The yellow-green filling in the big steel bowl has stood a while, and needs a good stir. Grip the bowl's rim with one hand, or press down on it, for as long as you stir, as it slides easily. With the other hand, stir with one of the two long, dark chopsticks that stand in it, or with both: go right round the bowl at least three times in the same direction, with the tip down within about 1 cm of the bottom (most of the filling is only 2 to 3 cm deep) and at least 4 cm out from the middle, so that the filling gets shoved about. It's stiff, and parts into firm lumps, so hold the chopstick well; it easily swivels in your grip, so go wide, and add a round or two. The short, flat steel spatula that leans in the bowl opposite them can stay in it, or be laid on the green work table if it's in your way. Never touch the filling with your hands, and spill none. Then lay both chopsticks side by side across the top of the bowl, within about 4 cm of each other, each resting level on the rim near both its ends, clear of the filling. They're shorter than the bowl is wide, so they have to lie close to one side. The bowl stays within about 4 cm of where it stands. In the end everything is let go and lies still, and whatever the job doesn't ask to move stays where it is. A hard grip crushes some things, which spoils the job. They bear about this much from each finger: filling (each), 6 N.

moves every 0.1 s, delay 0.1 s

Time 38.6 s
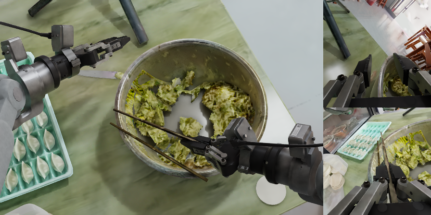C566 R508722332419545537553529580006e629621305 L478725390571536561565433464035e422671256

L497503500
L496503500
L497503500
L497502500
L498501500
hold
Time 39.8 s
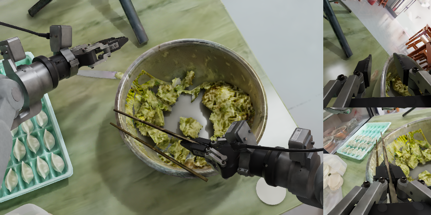C566 R508726332418543538552529580006e626625306 L477726390570537561565433465035e421671256

R502526494
R502525492
R501519495
R501514497e490506505
R501507499e493502504
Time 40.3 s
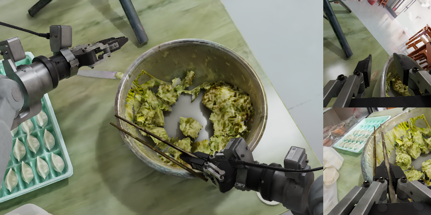C566 R508737329418541539553530580006e621633308 L477726390570537561565433465035e421671256

R503505499
R503503500
R502502500
R502502499
R502502499
R501501499
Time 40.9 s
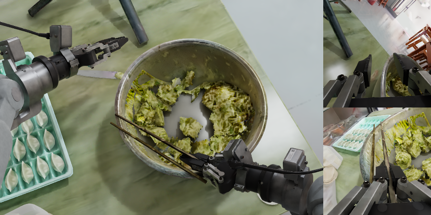C566 R508738329418541539553529580006e620633309 L477726390570537561565433465035e421671256

hold
hold
hold
R501500500500499500514
R501500501500499500505
R503492504
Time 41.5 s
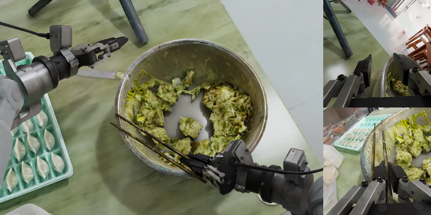C566 R508738329418542539552529580012e621632309 L477726390570537561565433465035e421671256

R504484503
R510472496
R517464489
R524462483
R527461478
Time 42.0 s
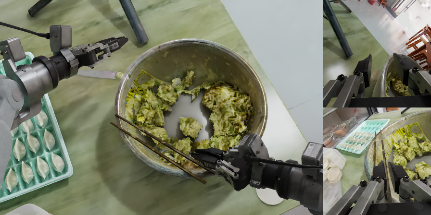C566 R515727327418542539553528580011e630624303 L477726390570537561565433465035e421671256

R523470481
R516477486
R507487493
R501495498
R498498499
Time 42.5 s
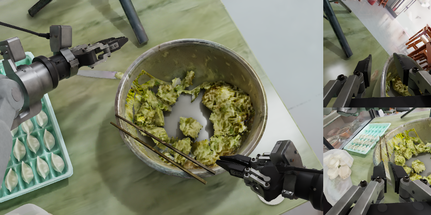C566 R524716320418542539553529580011e643616289 L477726390570537561565433465035e421671256

R499499499
hold
hold
hold
hold
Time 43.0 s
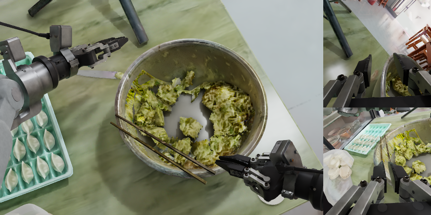C566 R524716320418542539553529580011e643616289 L477726390570537561565433465035e421671256

hold
hold
hold
hold
hold
